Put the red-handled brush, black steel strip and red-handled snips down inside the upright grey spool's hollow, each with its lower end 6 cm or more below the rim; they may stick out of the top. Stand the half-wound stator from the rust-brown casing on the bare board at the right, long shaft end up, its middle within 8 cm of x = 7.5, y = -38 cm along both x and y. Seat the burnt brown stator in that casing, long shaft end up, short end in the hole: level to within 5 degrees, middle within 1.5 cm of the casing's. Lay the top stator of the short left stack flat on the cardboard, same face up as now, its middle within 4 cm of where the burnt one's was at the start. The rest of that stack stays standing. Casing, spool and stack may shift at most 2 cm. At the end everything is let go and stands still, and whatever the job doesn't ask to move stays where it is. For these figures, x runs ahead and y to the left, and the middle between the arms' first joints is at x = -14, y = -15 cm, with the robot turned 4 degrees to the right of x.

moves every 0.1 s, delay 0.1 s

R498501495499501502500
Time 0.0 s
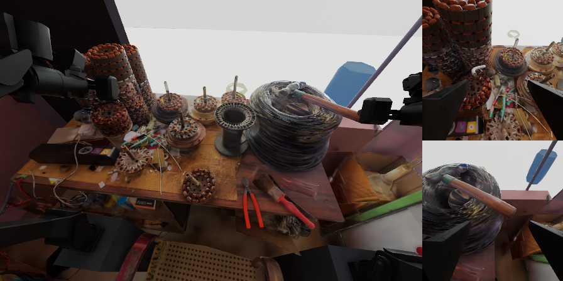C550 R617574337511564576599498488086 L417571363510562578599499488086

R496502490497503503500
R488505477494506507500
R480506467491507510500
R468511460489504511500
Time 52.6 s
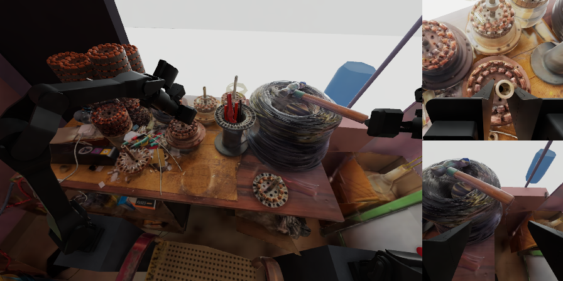C550 R615574328511564576599497488083 L471612378529583547585500447011

L499510499
L499509498
L500505498
L500505499
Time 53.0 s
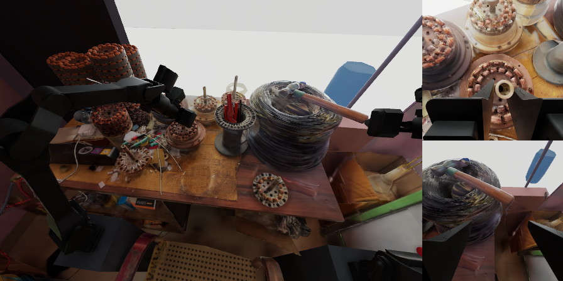C550 R615574328511564576599497488083 L471614378530582548585500447011

L500504499
L500504498
L500504498
L500503499
L500503499
L500502499
L500502499
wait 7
L500500500501500500529
L500500500500500500529
L498496496500500500526
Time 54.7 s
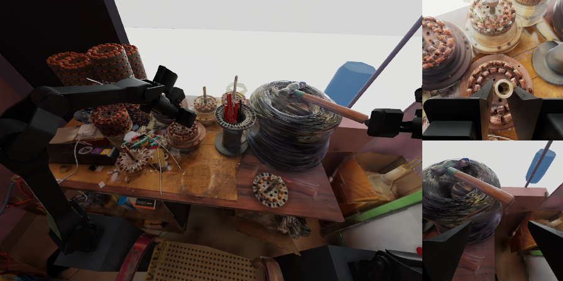C550 R615574328511564576599497488083 L471613378531582548584500447036

L495490494
L490480486500501501500
L486471481
L476471473501506504500
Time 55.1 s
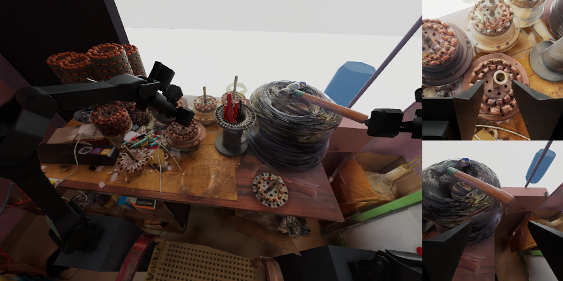C550 R615574328511564576599497488083 L468606373530582548584500446040

L469473469503511507500
L461479468503512510494
L457482470504512510494
L452486473504510510500
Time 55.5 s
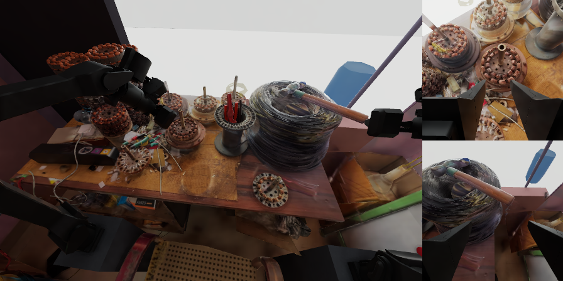C550 R615574328511564576599497488083 L453596362529584547575511434031

L450487476504508509500
L447489480504506509493
L446490483504505510495
L445492489504503510495
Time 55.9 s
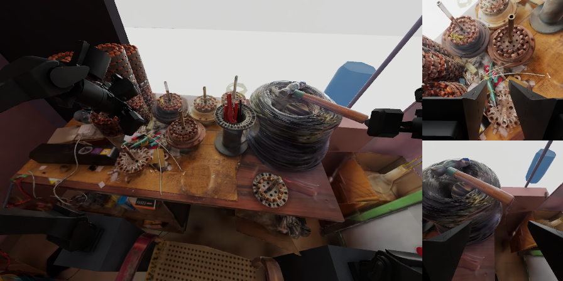C550 R615574328511564576599497488083 L430590353522584549565525428026

L444492492504502510500
L443494498504502511494
L443494503504502512500
L444496512503505513493
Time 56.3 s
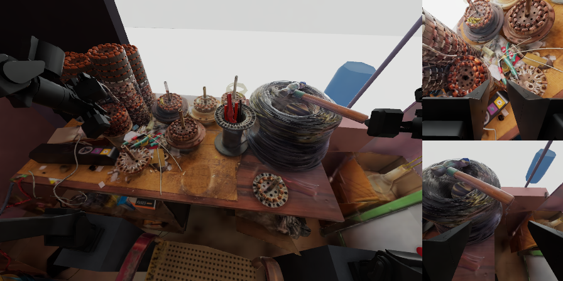C550 R615574328511564576599497488083 L407587353512584552558537427019

L446496518503509513500
L452499528503515515493
L458500535503518516500
L470502540504522515494
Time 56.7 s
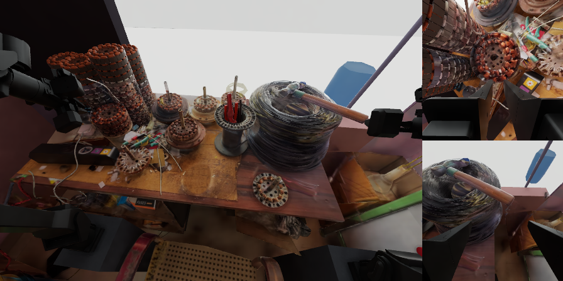C550 R615574328511564576599497488083 L389587365508584554532549419010

L477503541504524514500
L486504539504525513500
L491505537504525513500
L496508533504524512500
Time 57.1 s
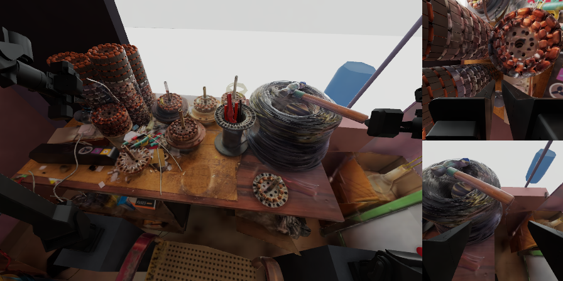C550 R615574328511564576599497488083 L384589379513583554499555417009

L499510529504524512500
L500517519502516508492
L499523511501508504492
L499522504
